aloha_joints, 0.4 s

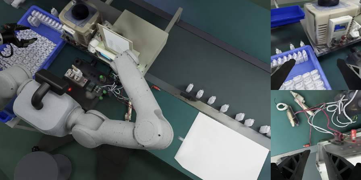R joints -117 38 126 -129 16 -14 73, 310 -204 271, 10 -9 -99, 33 94 -5, 29. L joints 133 -64 -166 -130 -17 49 -80, 257 399 283, 74 -31 -60, -39 -92 -1, 82. Camera 16 -393 1364, 23 13 -96, 51 -86 0
[2.321, -1.112, -2.890, -2.261, -0.292, 0.855, -1.390, 1.00, -2.042, 0.668, 2.196, -2.245, 0.272, -0.252, 1.270, 0.35]

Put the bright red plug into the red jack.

[2.321, -1.112, -2.890, -2.261, -0.292, 0.855, -1.390, 1.00, -1.712, 0.394, 1.946, -2.185, 0.334, -0.330, 1.394, 0.36]
